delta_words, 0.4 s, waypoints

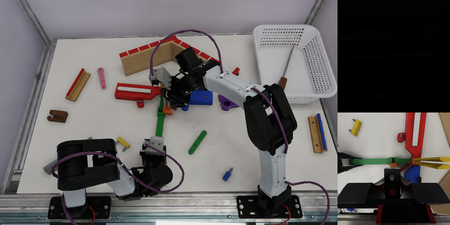R -16 852 526, -64 77 6, 10 0 100, 24. L -69 909 389, 10 18 98, -99 -2 10, 24. Camera 929, -3 87 50, 100 3 0

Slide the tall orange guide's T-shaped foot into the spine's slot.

R left 10 up 2 ccw 1 tipleft 1 close 23 L right 1 near 2 tipaway 0 close 24
